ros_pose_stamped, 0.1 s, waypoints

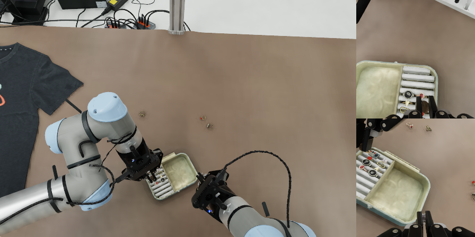R 347 -116 88, 59 33 -74, 75 -57 34, 8. L 343 37 78, -36 -31 -88, -57 82 -5, 13. Camera 211 -28 844, 40 -1 -92, 3 -100 3
right_pose: {position: {x: 0.3468, y: -0.1157, z: 0.0880}, orientation: {x: 0.810, y: 0.461, z: 0.361, w: 0.002}}
right_gripper: {position: 0.0075}
left_pose: {position: {x: 0.3428, y: 0.0369, z: 0.0785}, orientation: {x: 0.286, y: -0.926, z: 0.099, w: 0.226}}
left_gripper: {position: 0.0127}

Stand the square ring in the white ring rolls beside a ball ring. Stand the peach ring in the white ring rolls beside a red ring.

right_pose: {position: {x: 0.3396, y: -0.1119, z: 0.0870}, orientation: {x: 0.844, y: 0.390, z: 0.367, w: -0.031}}
right_gripper: {position: 0.0003}
left_pose: {position: {x: 0.3382, y: 0.0305, z: 0.0769}, orientation: {x: 0.290, y: -0.911, z: 0.090, w: 0.280}}
left_gripper: {position: 0.0004}
